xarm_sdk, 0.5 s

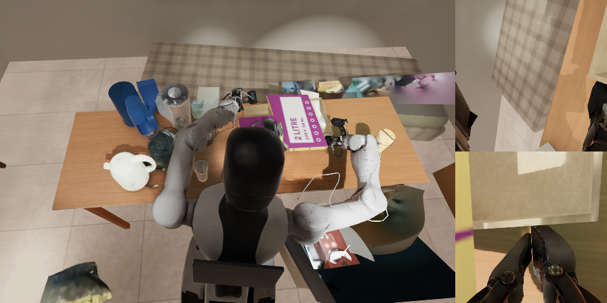R 530 -473 25, 50 38 -78, 19 -92 -33, 0. L 737 17 81, 79 -27 -55, -61 -30 -73, 106. Camera -194 46 1203, 46 1 -89, 7 -100 2
right.set_servo_cartesian([530.0, -473.2, 24.6, -157.2, -32.1, -0.8])
right.set_gripper_position(0)
left.set_servo_cartesian([736.7, 17.4, 81.5, -126.7, -23.6, -92.0])
left.set_gripper_position(752)

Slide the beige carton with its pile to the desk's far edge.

right.set_servo_cartesian([535.5, -474.4, 22.9, -157.7, -31.6, -0.7])
right.set_gripper_position(2)
left.set_servo_cartesian([746.8, 19.3, 78.7, -125.4, -24.5, -91.6])
